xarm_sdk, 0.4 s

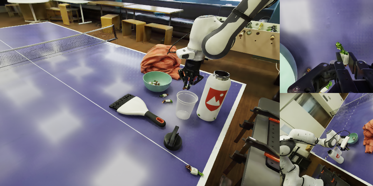R 530 -116 68, 2 -1 -100, -99 10 -2, 17. Camera 328 588 506, 48 -65 -58, -79 -61 2
arm.set_servo_cartesian([529.9, -116.0, 68.3, -179.1, -0.3, -95.9])
arm.set_gripper_position(166)

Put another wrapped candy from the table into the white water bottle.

arm.set_servo_cartesian([479.2, -93.1, 212.3, -180.1, 0.1, -95.1])
arm.set_gripper_position(3)
